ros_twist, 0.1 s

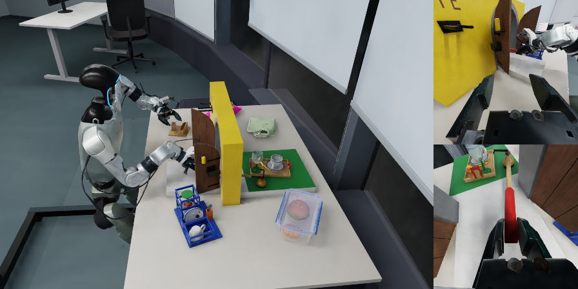R 395 -87 78, 81 -12 -57, -26 -95 -17, 18. L 267 188 153, 60 -78 -17, -80 -60 -1, 59. Camera 367 -1108 909, 6 82 -57, 100 -8 0

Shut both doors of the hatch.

right_twist: {linear: {x: 0.000, y: 0.000, z: 0.000}, angular: {x: 0.00, y: 0.00, z: 0.00}}
right_gripper: {position: 0.000}
left_twist: {linear: {x: 0.000, y: 0.000, z: 0.000}, angular: {x: 0.00, y: 0.00, z: 0.00}}
left_gripper: {position: 0.060}
